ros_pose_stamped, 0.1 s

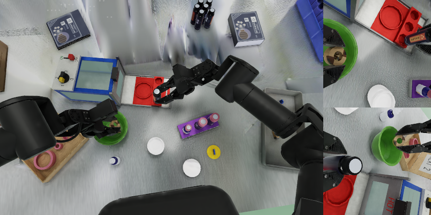R 426 3 111, -17 77 -62, 98 21 -1, 30. L 314 173 124, 13 -36 -93, -94 -34 0, 35. Camera 176 -2 830, 27 -1 -96, -5 -100 0
right_pose: {position: {x: 0.4258, y: 0.0027, z: 0.1112}, orientation: {x: -0.565, y: -0.700, z: -0.273, w: 0.342}}
right_gripper: {position: 0.0296}
left_pose: {position: {x: 0.3143, y: 0.1726, z: 0.1237}, orientation: {x: 0.802, y: -0.566, z: 0.159, w: 0.110}}
left_gripper: {position: 0.0353}

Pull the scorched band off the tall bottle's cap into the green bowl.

right_pose: {position: {x: 0.4611, y: 0.0012, z: 0.1145}, orientation: {x: -0.603, y: -0.667, z: -0.292, w: 0.326}}
right_gripper: {position: 0.0000}
left_pose: {position: {x: 0.3162, y: 0.1987, z: 0.1148}, orientation: {x: 0.803, y: -0.582, z: 0.109, w: 0.076}}
left_gripper: {position: 0.0000}
